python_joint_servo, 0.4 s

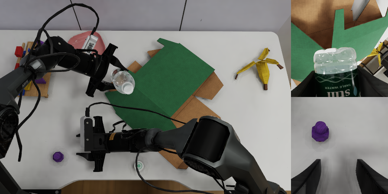R joints 63 130 -64 -36 -30 4, 179 195 40, 7 84 -54, 98 4 20, 50. L joints -12 110 -74 -51 55 -32, 366 73 137, 6 -68 -73, 74 -46 49, 56. Camera -5 2 856, 39 -1 -92, 0 -100 1
right.servo_j([1.100, 2.263, -1.126, -0.621, -0.529, 0.063])
right.gripper.move(0.050)
left.servo_j([-0.214, 1.926, -1.284, -0.890, 0.953, -0.559])
left.gripper.move(0.056)

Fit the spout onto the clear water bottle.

right.servo_j([1.072, 2.340, -1.172, -0.767, -0.719, 0.245])
left.gripper.move(0.015)
